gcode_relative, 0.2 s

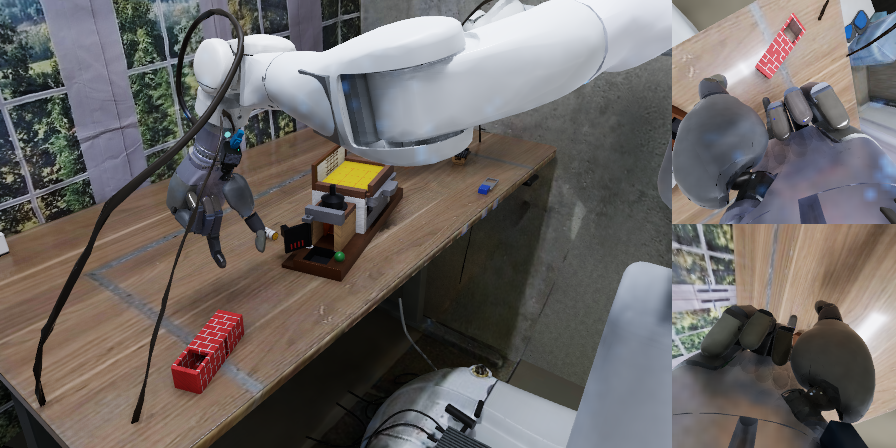R 538 -257 135, 45 -42 -79, -70 -71 -2, 35, tips -71 -138 230, -68 -182 230, -38 -144 129, -10 -143 128, 2 -156 117. L 465 393 126, -57 19 -80, 79 38 -48, 62, tips -72 128 225, -73 204 225, -30 148 125, -9 148 127, 6 160 114. Camera -58 863 550, 51 -71 -48, -81 -58 0

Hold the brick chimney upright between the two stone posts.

T1 G91 G1 X7.3 Y-24.4 Z-5.6 A-0.4 B0.1 C-1.5 S36.9
T2 G91 G1 X-1.1 Y9.5 Z-1.5 A4.2 B-1.2 C-2.2 S61.6
